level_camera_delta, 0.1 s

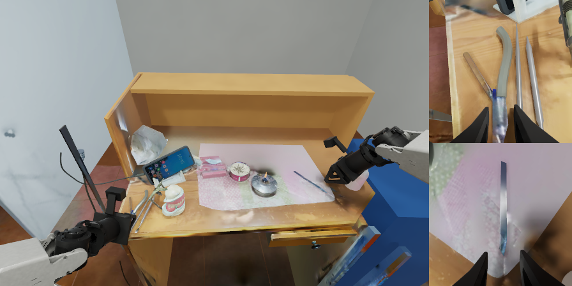R 382 514 482, -34 90 27, 78 10 62, 31. L -251 563 363, 16 64 75, 98 -1 -21, 24. Base. Camera 576, 0 61 79, 100 0 0

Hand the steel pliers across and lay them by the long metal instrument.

R494518505500500500502 L503493496498500499501 B500500500
